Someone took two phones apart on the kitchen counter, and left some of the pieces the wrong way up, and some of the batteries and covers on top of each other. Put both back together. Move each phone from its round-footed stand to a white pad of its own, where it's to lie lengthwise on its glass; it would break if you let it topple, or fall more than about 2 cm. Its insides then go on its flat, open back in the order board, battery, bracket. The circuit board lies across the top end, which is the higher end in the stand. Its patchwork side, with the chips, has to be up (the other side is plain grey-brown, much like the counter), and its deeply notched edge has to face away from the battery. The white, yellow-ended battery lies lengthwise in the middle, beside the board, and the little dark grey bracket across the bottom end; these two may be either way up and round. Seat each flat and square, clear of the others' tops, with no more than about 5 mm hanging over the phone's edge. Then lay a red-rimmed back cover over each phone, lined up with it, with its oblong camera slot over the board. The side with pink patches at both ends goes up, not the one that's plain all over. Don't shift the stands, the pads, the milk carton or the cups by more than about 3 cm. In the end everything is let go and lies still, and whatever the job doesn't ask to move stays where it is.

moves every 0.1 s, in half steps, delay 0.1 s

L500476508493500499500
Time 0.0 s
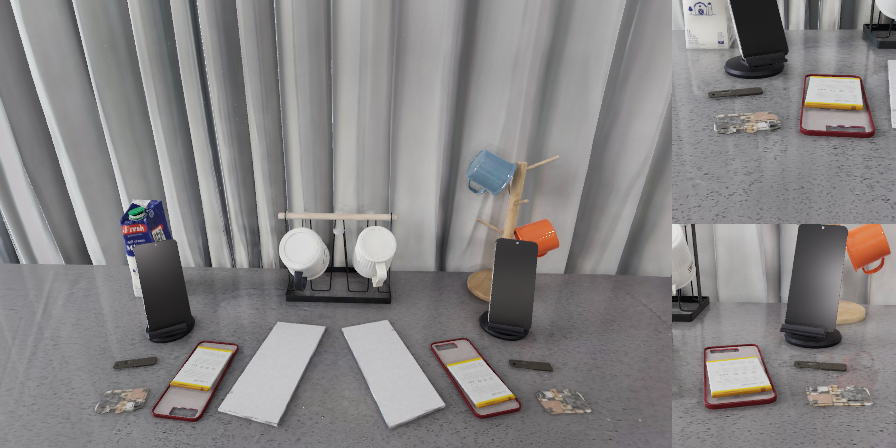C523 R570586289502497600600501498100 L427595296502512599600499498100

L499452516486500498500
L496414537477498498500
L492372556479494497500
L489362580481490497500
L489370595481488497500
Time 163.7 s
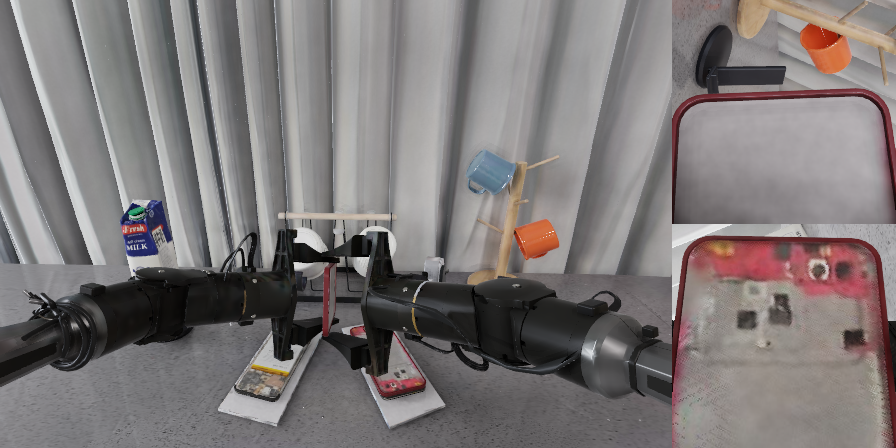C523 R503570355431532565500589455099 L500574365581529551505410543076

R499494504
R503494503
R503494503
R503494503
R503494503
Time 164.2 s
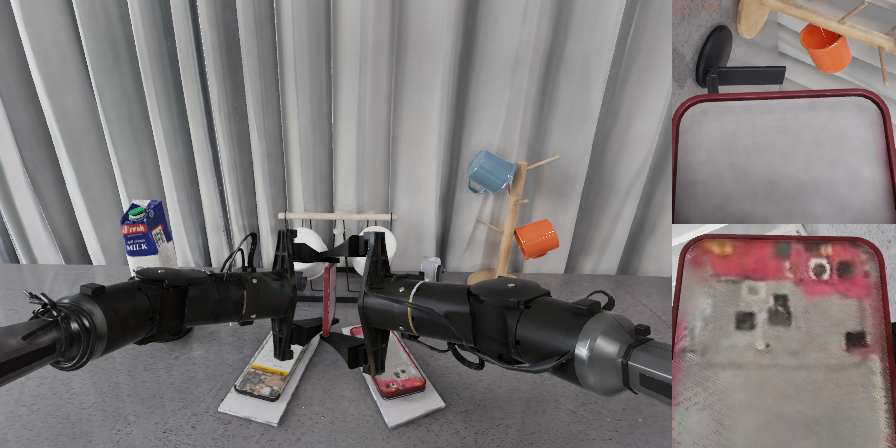C523 R503570355431532565500590455099 L500574365581529551505410543076

R504494501
R503496500
R501496499
hold
hold
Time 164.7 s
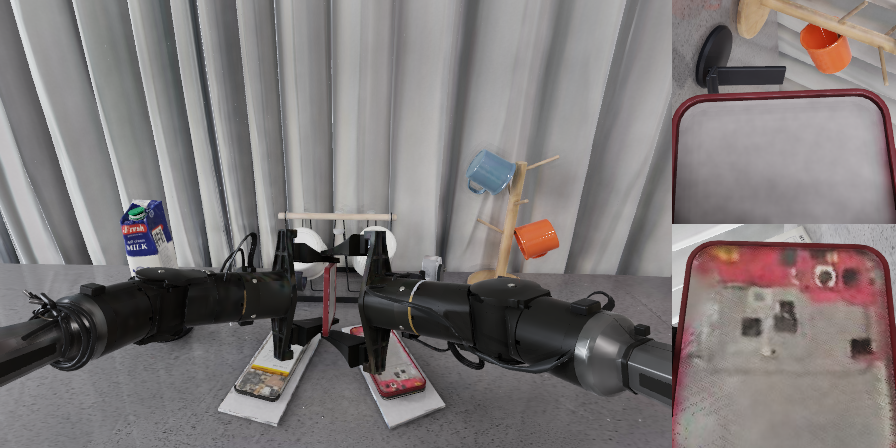C523 R503570356432532565500590456099 L500574365581529551505410543076

hold
R501498499501500501470
R501498499501500501470
R501500499500500500484
R500500500500500500495
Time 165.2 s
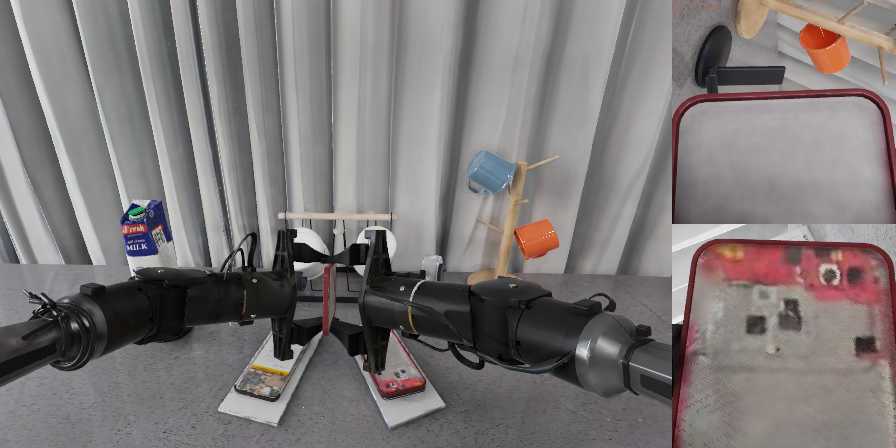C523 R503569356431531566500590457076 L500574365581529551505410543076

R500500500499500501495
R500502500500500500495
R500502500500500500505
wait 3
L500500500500500500525
L500500500500500500525
L500500500500500500515
hold
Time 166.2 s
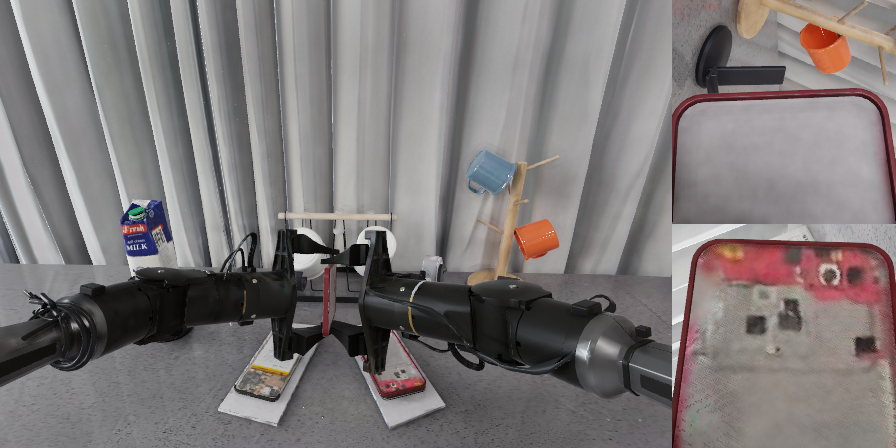C523 R503570356431531566500590457075 L500574365581529551505410543098

hold
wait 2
R504500493500498497500 L487496493
R508502486500498494500 L475492485
R508512477499494486500 L454488488500496500500
R503522473500492476500 L439478493503492500500
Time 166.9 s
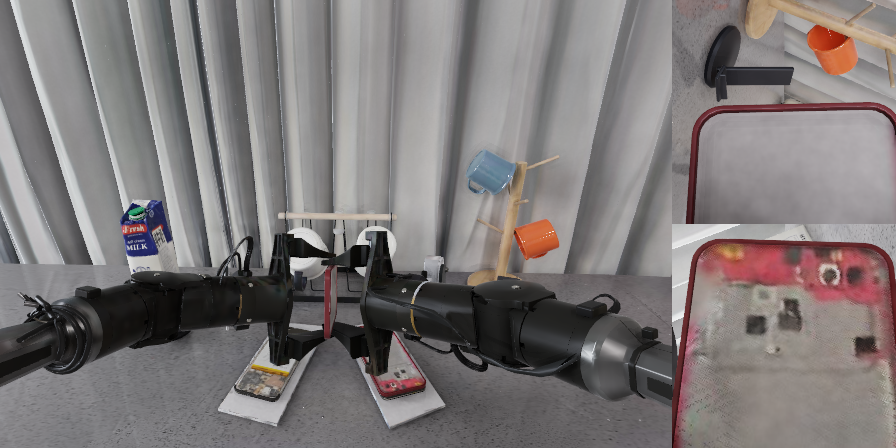C523 R504570354432532565502590457075 L498576364581530551505411545099

R500532473501490466500 L434478504503490500500
R496540475504488457500 L435482511504488501500
R498542479507490454500 L448488512503490503500
R499538483509492454500 L461492510501492501500
R501532487511492456500 L479494505
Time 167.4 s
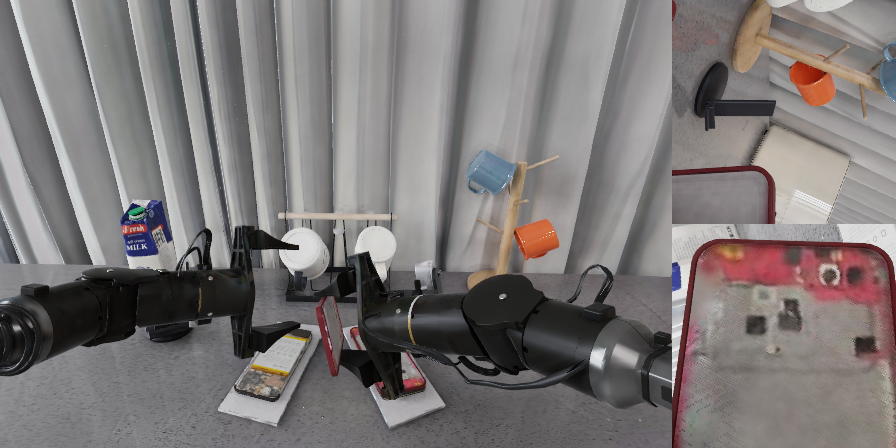C523 R503576348436549559529587460075 L486573366577530557501410544099

R501528490514492456500 L490494502
R501528493514492456500 L497494497
R501526496516494455500 L497494497
R501524501519494455500 L497494497
R503522506521496457500 L497494497
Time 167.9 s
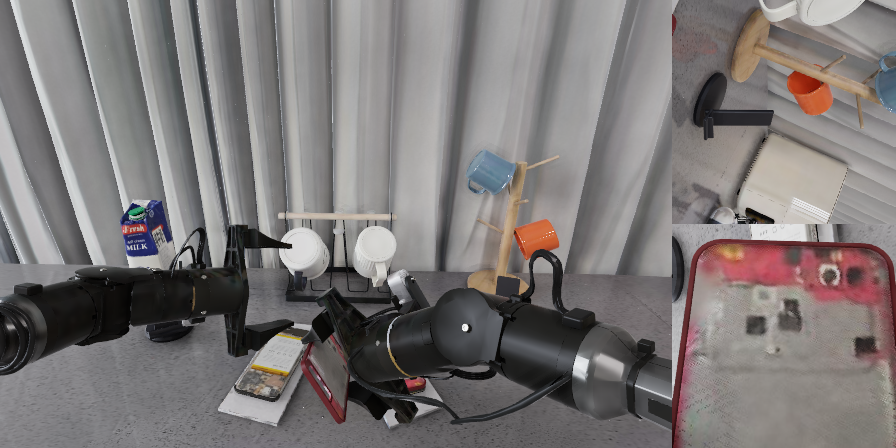C523 R501584341449567554560573468075 L484573366576530558501410544099

R499524507521494457500 L497494497
R495528506521492457500 L499496499
R493528505521490457500
R493528505521488457500
R492526506524488457500
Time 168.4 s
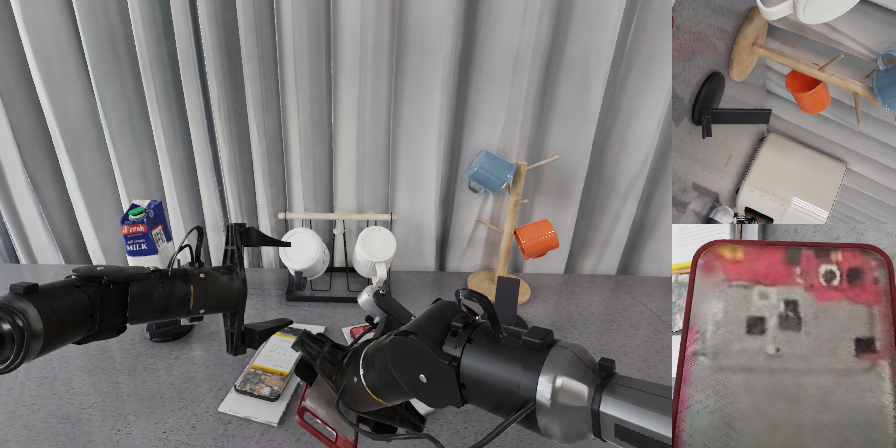C523 R501591337469577555583551477075 L484572366576529558501410544099

R490524507524486457500
R489526506522486455500
R490528505521484454500
R492530503521484454500
R493530502521484454500
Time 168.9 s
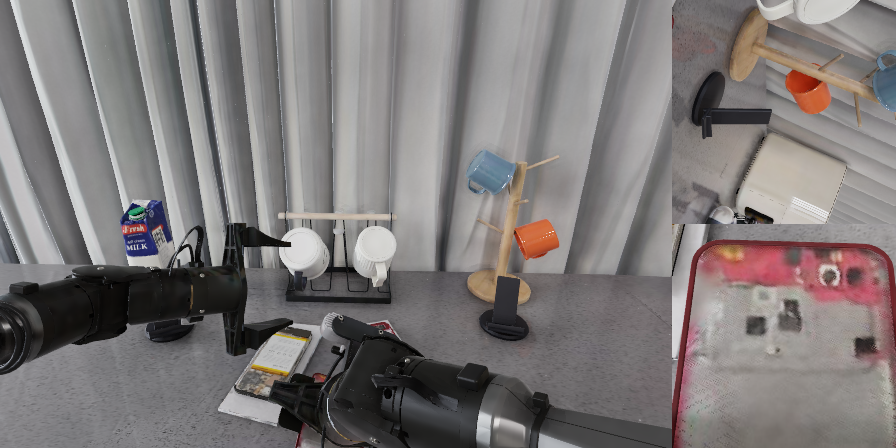C523 R499598333488580559596523488075 L484572366576530558501410544099

R493532505521486459500
R493536507520488464500
R495540512517492475500
R499542513513494482500
R501538514512494487500
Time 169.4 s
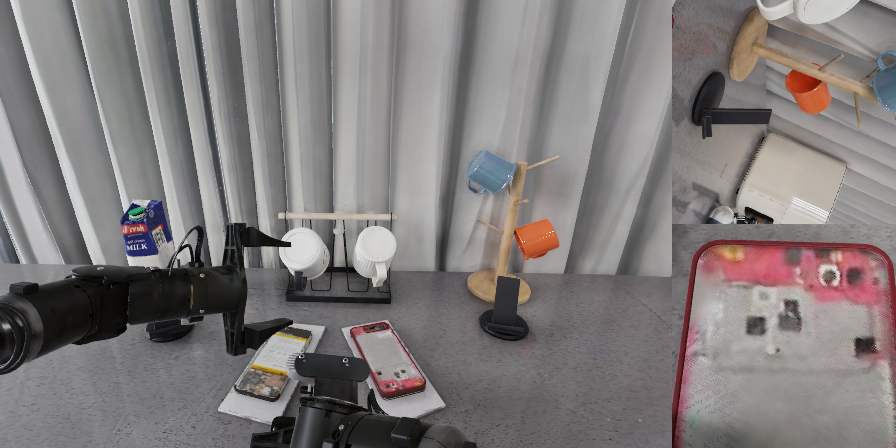C523 R497606330501578563600502495075 L484572366576530558501410544099

R498526514512494492500
R495522514511492494500
R494518516511492494500
R495520514511492494500
R495520514511494494500
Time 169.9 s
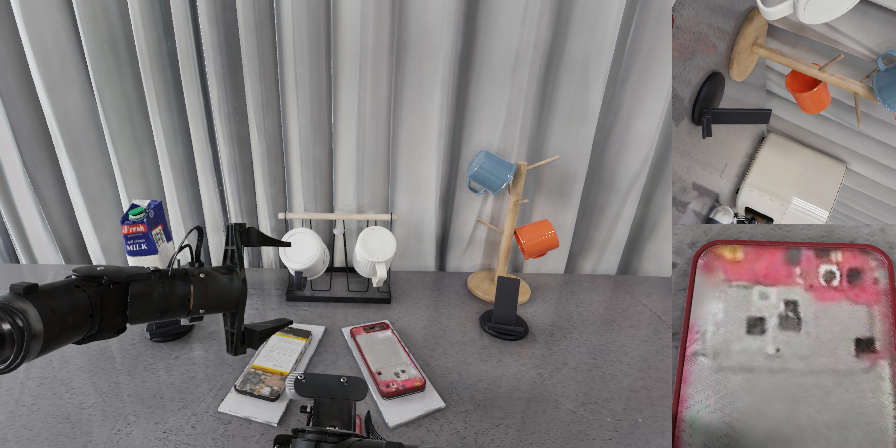C523 R497611330503577563600500495075 L484572366576530558501410544099

R496518513510494495500
R498514514510492495500
R498514514508492494500
R498512514508492494500
R498510514508494494500
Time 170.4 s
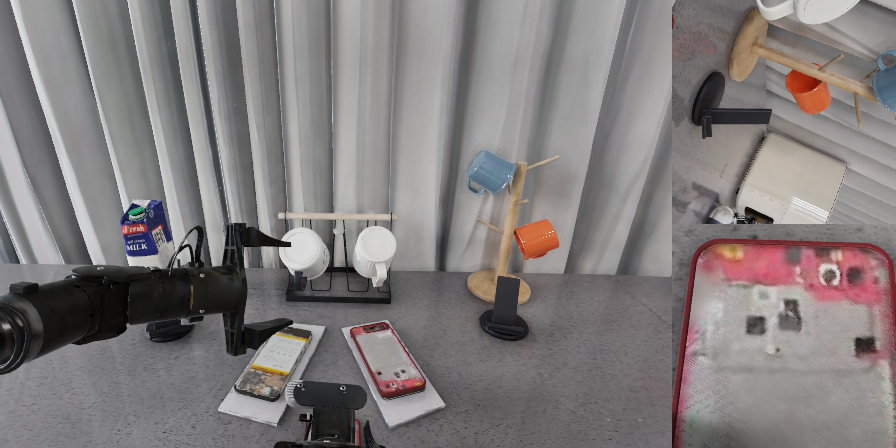C523 R497613330503577564600501495075 L484572366576530558501410544099

R499510513508494494500
R499508513508494494500
R499510513508494494517
R499510513507492493517
R499504510508494494510
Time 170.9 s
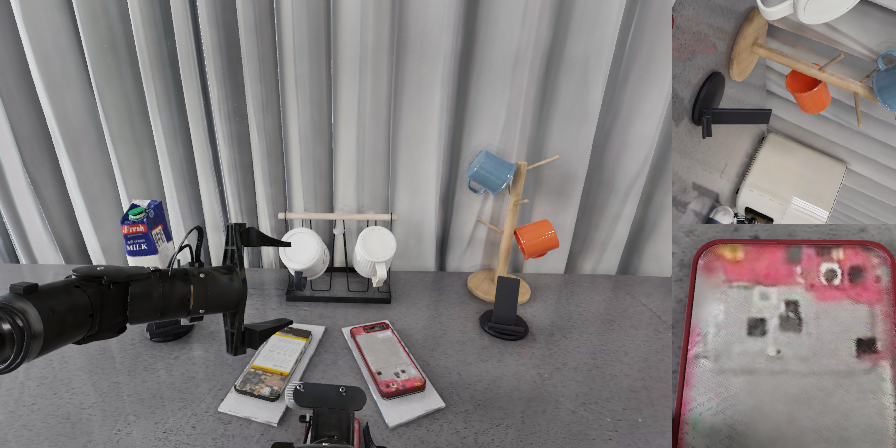C523 R497614330503576565600500496086 L484572366576530558501410544099

R502504507505496494500
R502504504
hold
hold
hold
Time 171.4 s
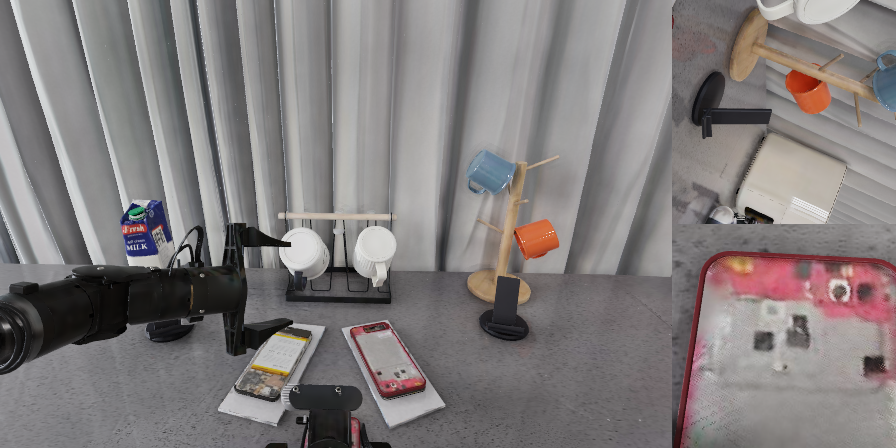C523 R497614331503574568600498498092 L484572366576530558501410544099

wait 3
R501482499
R503462500
R513442504497500500500
R523422508
R549420518496502499508
R570432524493502499508
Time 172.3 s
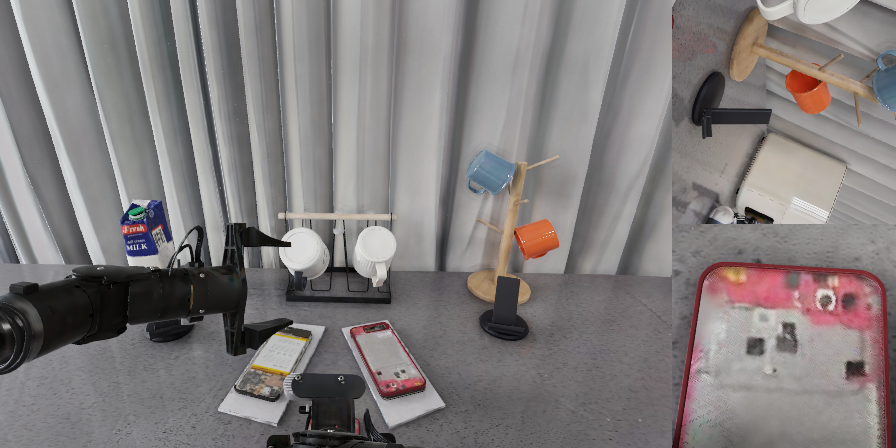C523 R498610331503576565600497499094 L484572366576530558501410544099

R567448521493500499500
R570458518494498500500
R576466515494498500500
R583470516493496502500
R556472513496496504500
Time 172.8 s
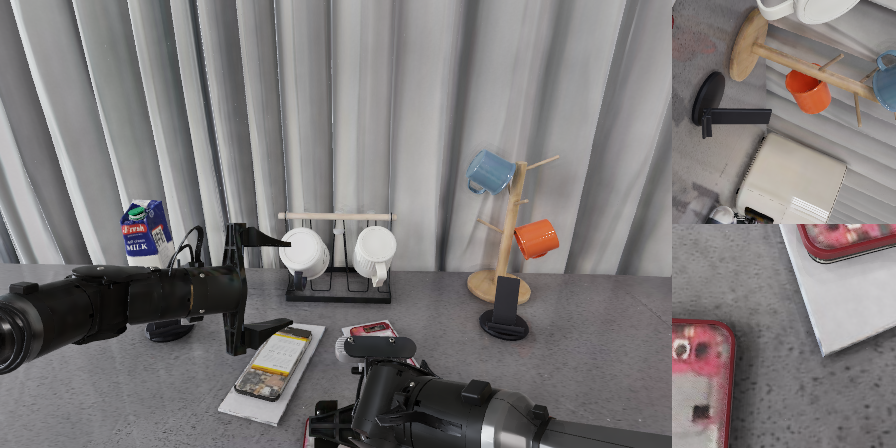C523 R515603335507580559600494496099 L484572366576530558501410544099

R553472510497494506500
R557470509499494507500
R570468510499492507500
R547472511502494507500
R547470508505492510500
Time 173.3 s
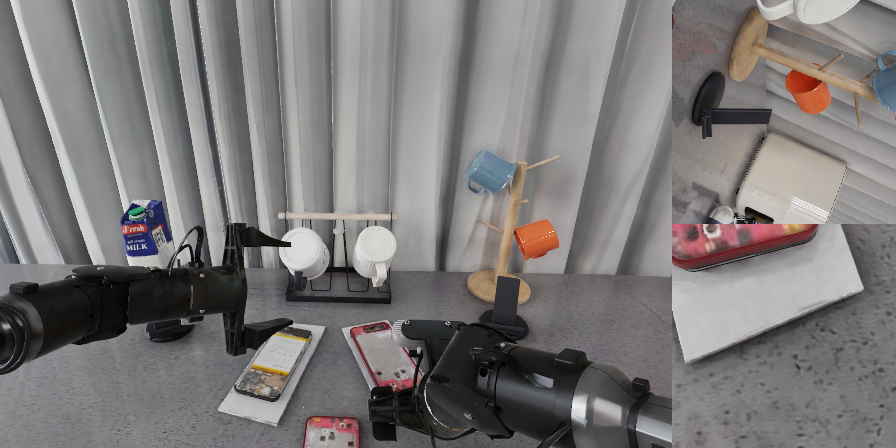C523 R530600336506584554600494497099 L484572366576530558501410544099

R553468505506492511500
R565464506506492511500
R544468508507494510500
R544468505510494509500
R551466503515494511500
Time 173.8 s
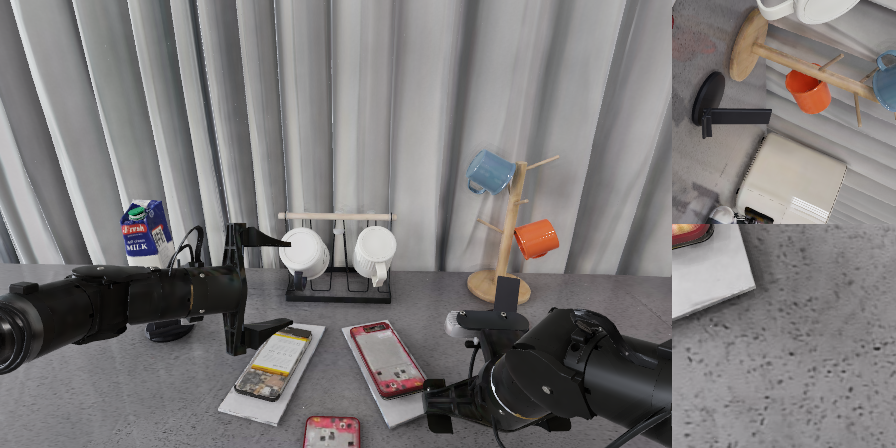C523 R544597335504585553600497498099 L484572366576530558501410544099

R562462503516494509500
R541466508516494509500
R541464505517496508500
R548460504521496506500
R559456500524498506500
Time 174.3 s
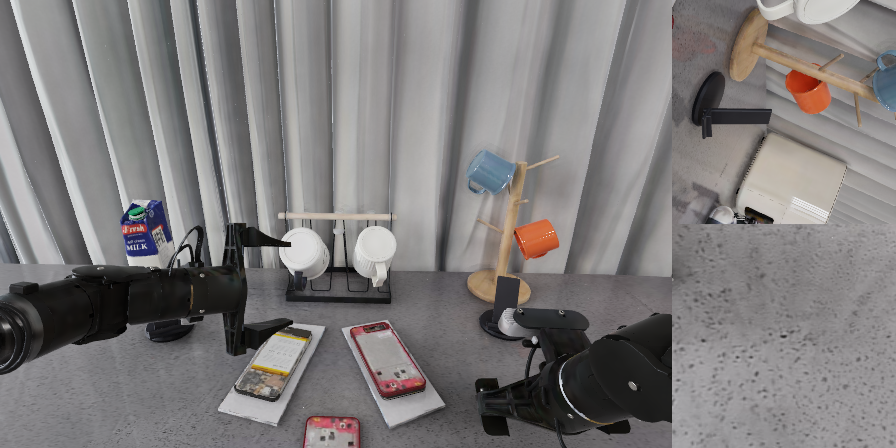C523 R558594332502583556600498499099 L484572366576530558501410544099

R541462508523498508500
R534464510523498505500
R532464510523500505500
R532464510524500503500
R525464512523500505500
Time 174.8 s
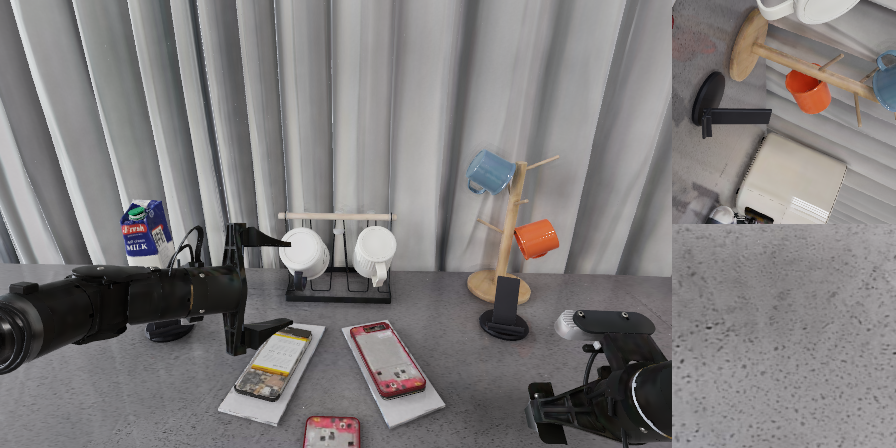C523 R569590328502579562600498500099 L484572366576530558501410544099

R519466515521500503500
R515468519520502505500
R512470519520502505500
R511470521520502505500
R511470521519502503500
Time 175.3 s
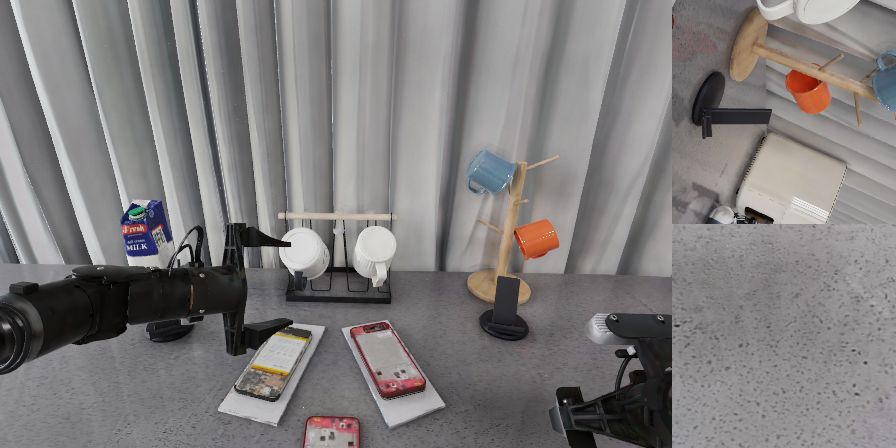C523 R573589326503576565600497500099 L484572366576530558501410544099

R511470521519502503500
R509470522519502503500
R505474524517502505500
R501474525517502505500
R498476526516502506500
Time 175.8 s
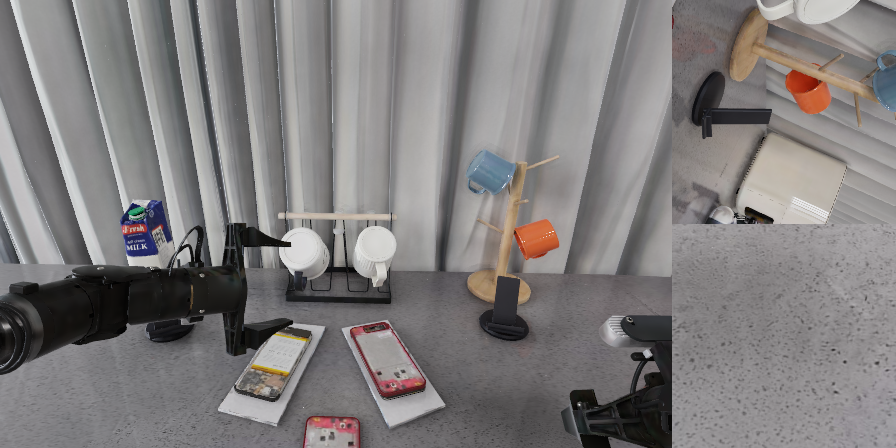C523 R576588324504575567600495500099 L484572366576530558501410544099

R497474527516502506500
R497474527516504506500
R497476527516504506500
R498478523514502505500
R498484517509502505500
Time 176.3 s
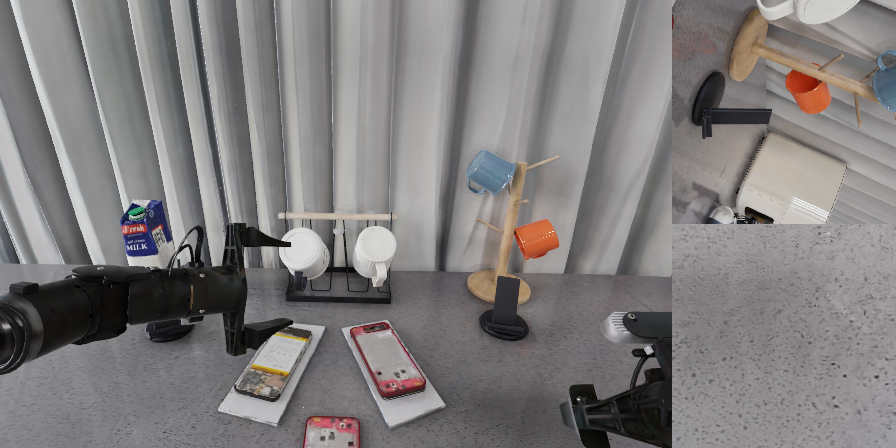C523 R576586326503572570600497499099 L484572366576530558501410544099

R500490511
R502496507
R502500504
hold
hold
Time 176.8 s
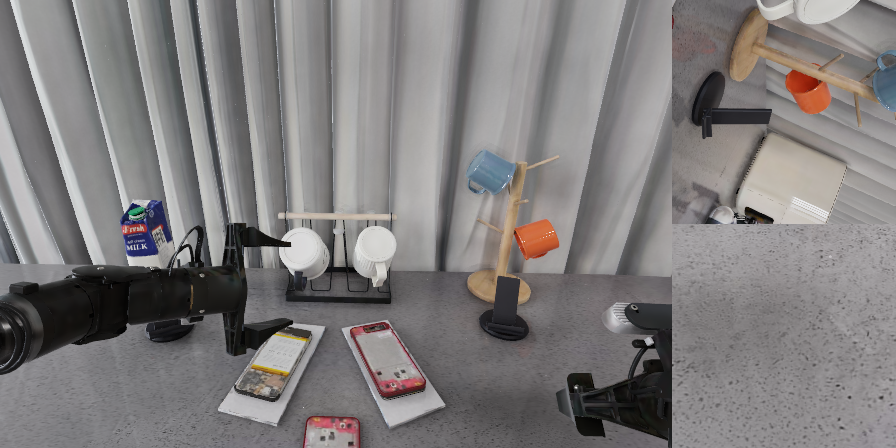C523 R575585327502570572600499498099 L484572366576530558501410544099

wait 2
L505512491502504510500
L512522484502506521500
L517532475503508532500
L520538469506508541500
L517540470509508543500
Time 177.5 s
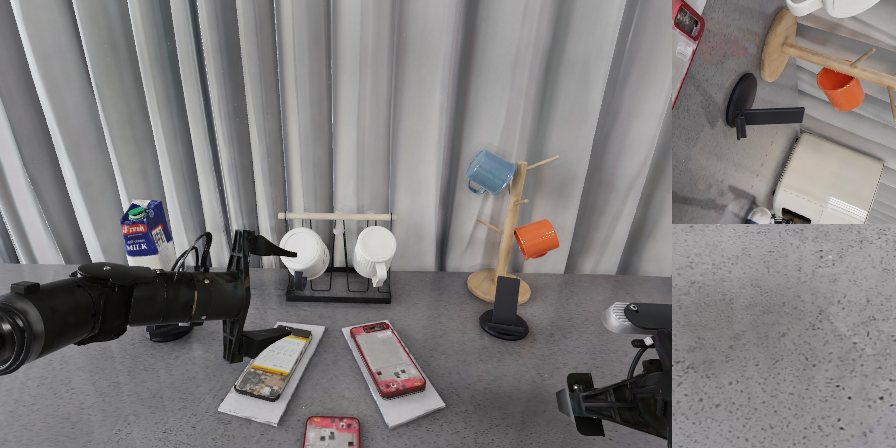C523 R575585327502570572600499498099 L485576363574538555514411543099

L513540474512506546500
L510544474513506548500
L508546477512506549500
L508546477512504549500
L508544480515504549500
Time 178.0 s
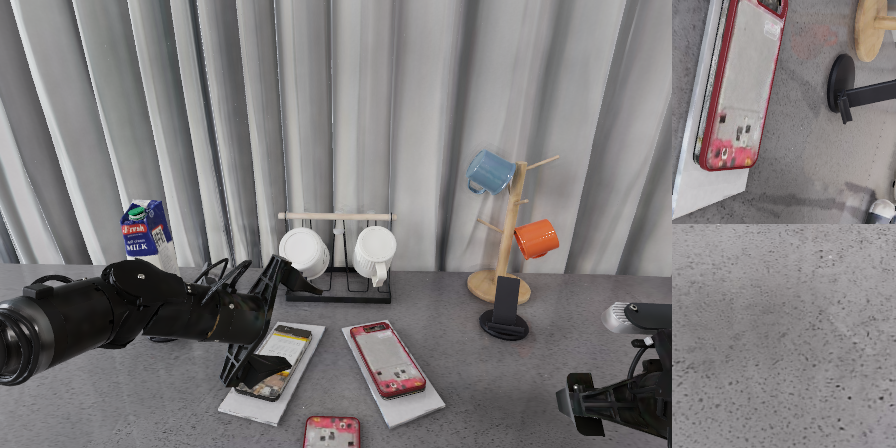C523 R575585327502570572600499498099 L490584354566557549545418535099

L506538484519504547500
L507534490522504547500
L508530491523506546500
L511528491525508544500
L512530490525510544500
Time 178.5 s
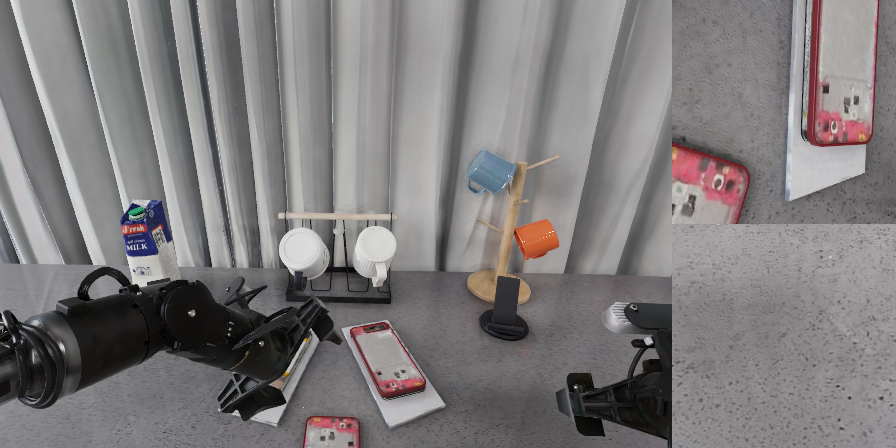C523 R575585327502570572600499498099 L493593346548574547573436526099

L514532488523510546500
L514530491525510547500
L515530495528512547500
L517534496528514547500
L521536495525518547500
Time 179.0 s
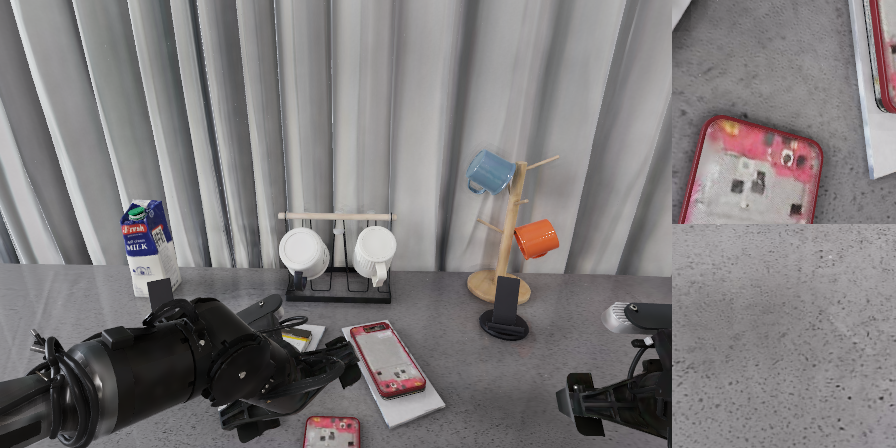C523 R575585327502570572600499498099 L495599340526582551590461517099

L522540491521518549500
L522542488521520551500
L522538491522518547500
L521532498524518541500
L517518508522516529500
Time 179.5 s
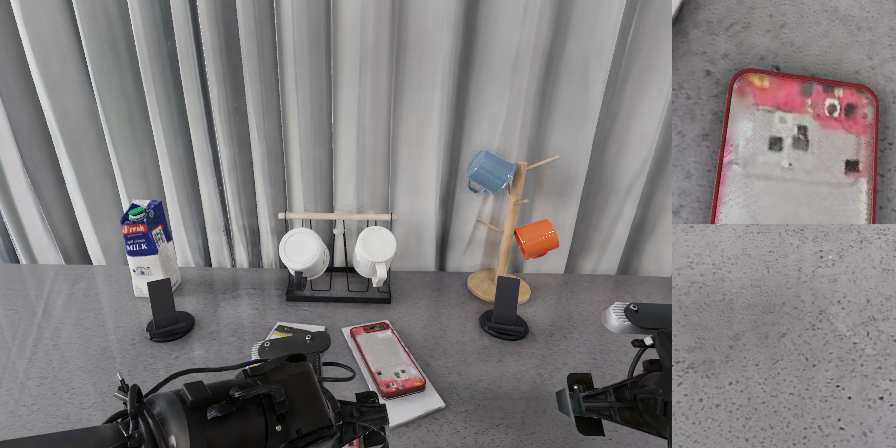C523 R575585327502570572600499498099 L497608333505583555599489507099

L515518511519514520500
L510520512516512518500
L509524511515512516500
L506524511514512518500
L506520511513512515500
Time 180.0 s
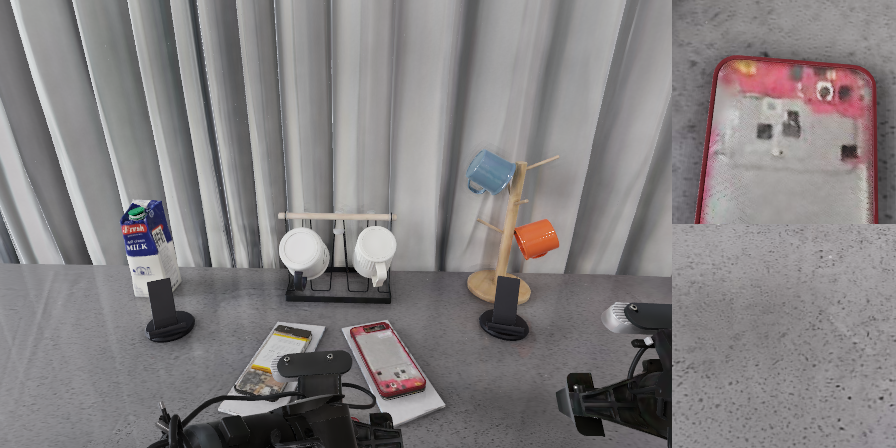C523 R575585327502570572600499498099 L499611332500581559600496505099

L506518511512512514500
L506520511512512511500
L506520511512512511500
L508516512512514511500
L509510514510514509500
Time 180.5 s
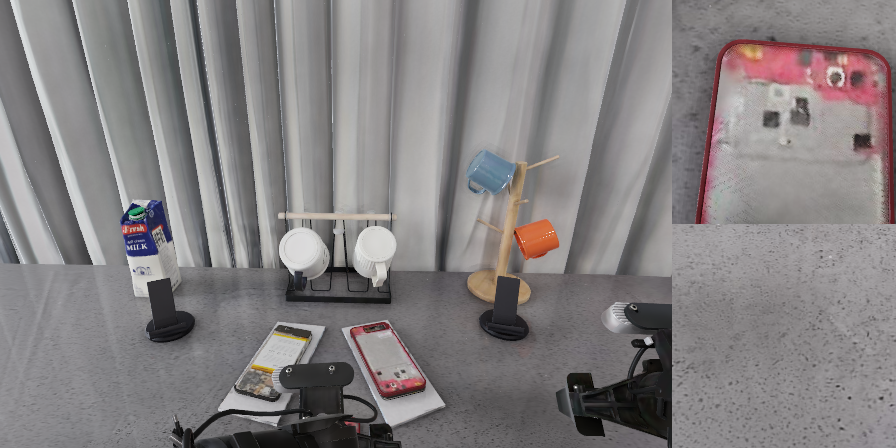C523 R575585327502570572600499498099 L498614332498580560600498506099

L509508514510514509500
L508506512510514509500
L508506512510514509500
L508506512510514509500
L506504511510512509500
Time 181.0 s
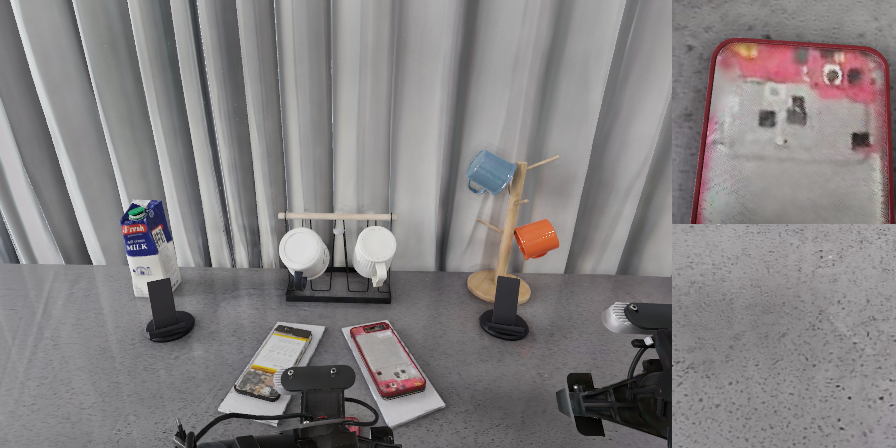C523 R575585327502570572600499498099 L499615332499580560600499504099

L505500510507508507500
L502498507506504505500
L499496504
L500496503
hold
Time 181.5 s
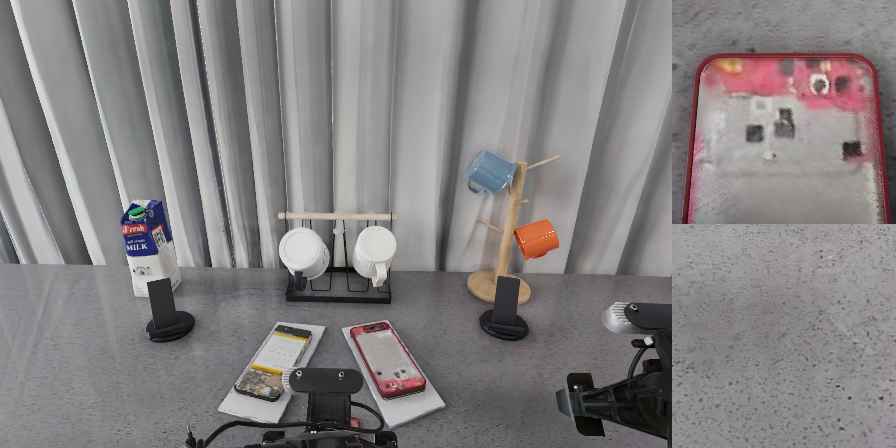C523 R575585327502570572600499498099 L500616333499577563600502499099

hold
hold
L500508494500504500493
L498518490500508500493
L498526490500506500500
L500528494
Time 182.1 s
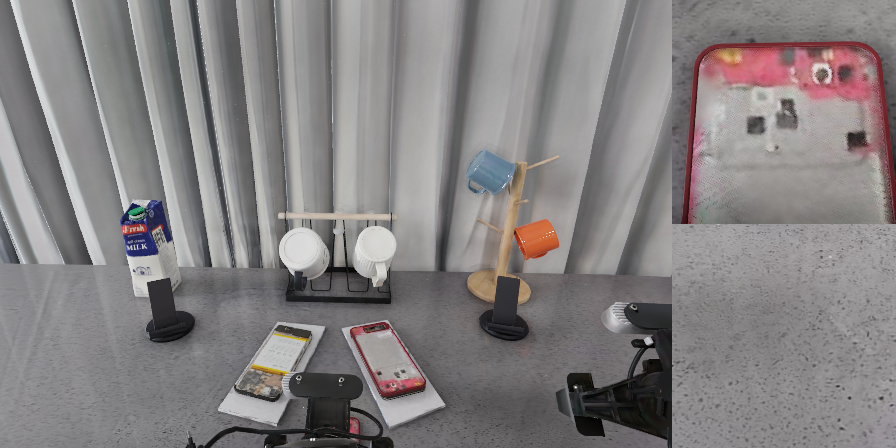C523 R575585327502570572600499498099 L500618332500578563600503497093

L500522497
L499524499
L497518497
L497512497
L496514496
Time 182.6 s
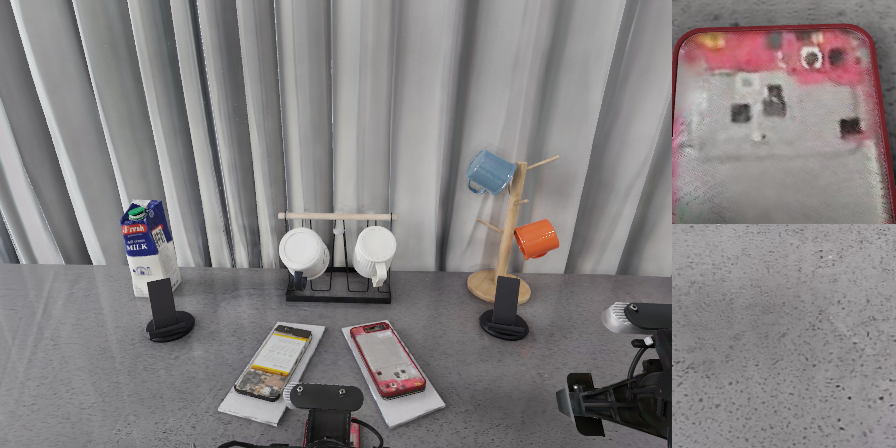C523 R575585327502570572600499498099 L500620332502576564600502495093

L496514496
L496514496
L496514496
L496512496496500502477
L496512496497500500477
L496510496497500500488
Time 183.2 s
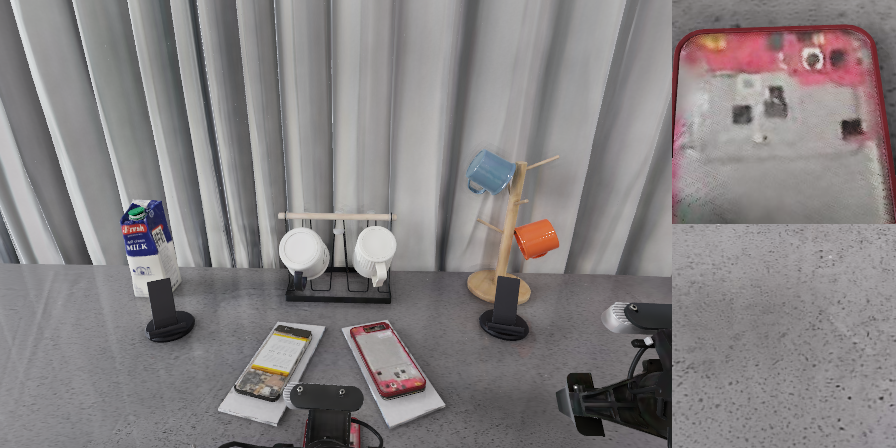C523 R575585327502570572600499498099 L500620333501576565600502495079

L496510496497498500495
L496510496497498500495
L496510496497498500495
L496488496497498500505
L496468496
L497448497
L496428499
L496424502
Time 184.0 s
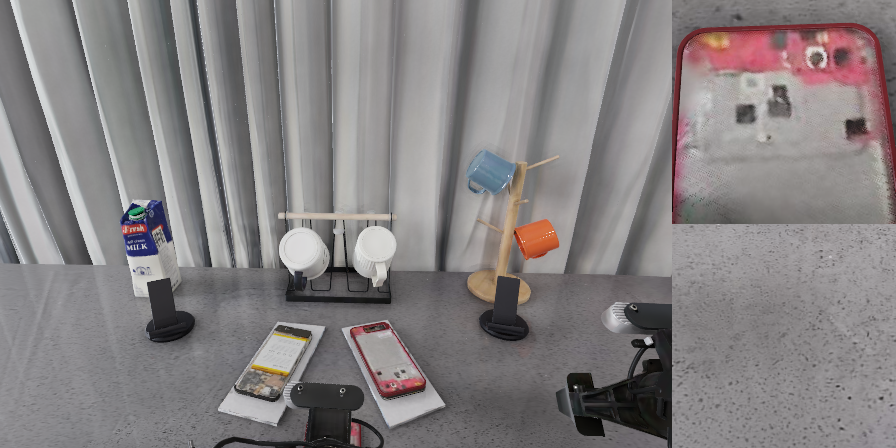C523 R575585328502570572600499498099 L500619331501578562600503495076

L496428504
L497446506
L497460506
L500466506
L500466506
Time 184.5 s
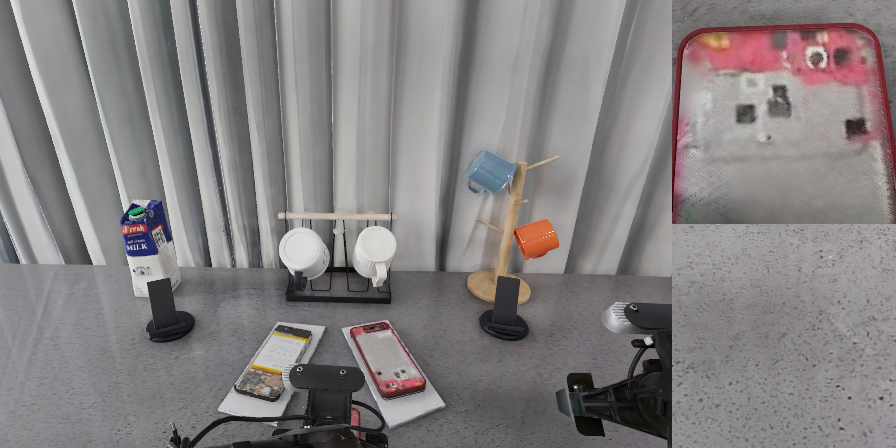C523 R575585328502570572600499498099 L500614331500579562600504496076

L500466506506502497500
L500466506506502497500
L500472506
L500482506
L500492503
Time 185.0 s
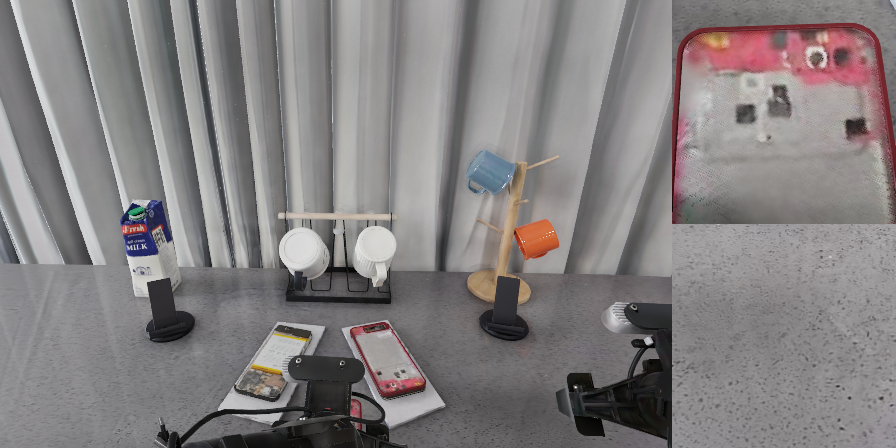C523 R575585328502570572600499498099 L500610331501578563600503495076

hold
hold
hold
L495490517497500500500
L490478534493502502500
L485470557492508503500
